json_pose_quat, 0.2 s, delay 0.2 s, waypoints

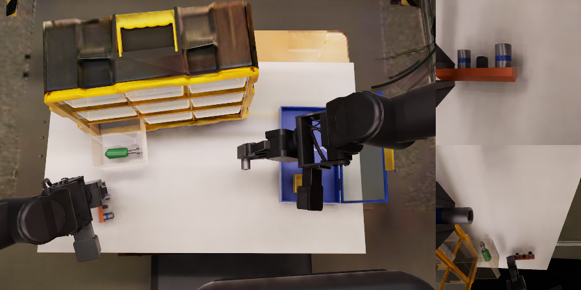R 297 -15 171, -1 71 -71, 0 71 71, 19. L 236 347 39, 26 5 -96, -18 98 0, 14. Camera 164 49 975, 18 0 -98, -1 -100 0
{"right": {"position": [0.297, -0.015, 0.171], "rotation": [0.003, 0.000, -0.924, -0.382], "gripper": 0.019}, "left": {"position": [0.236, 0.347, 0.039], "rotation": [0.132, -0.092, 0.987, 0.013], "gripper": 0.014}}

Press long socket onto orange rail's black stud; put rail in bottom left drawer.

{"right": {"position": [0.298, -0.015, 0.172], "rotation": [0.001, 0.001, -0.924, -0.382], "gripper": 0.000}, "left": {"position": [0.218, 0.318, 0.073], "rotation": [0.094, -0.142, 0.985, -0.018], "gripper": 0.000}}
